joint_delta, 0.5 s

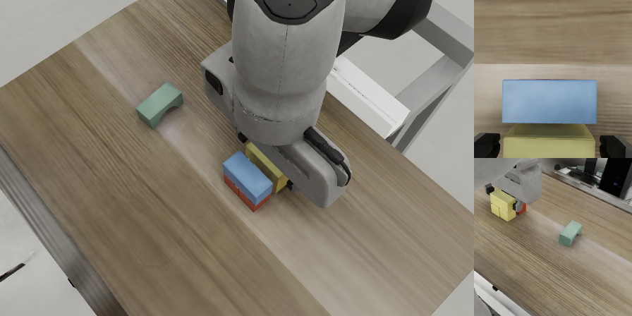R joints 25 12 0 -168 -15 180 86, 275 158 50, 1 0 -100, 0 -100 0, 78. Camera 470 323 558, -29 -34 -90, -75 66 -1

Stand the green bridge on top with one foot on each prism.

R452462549488512473488500
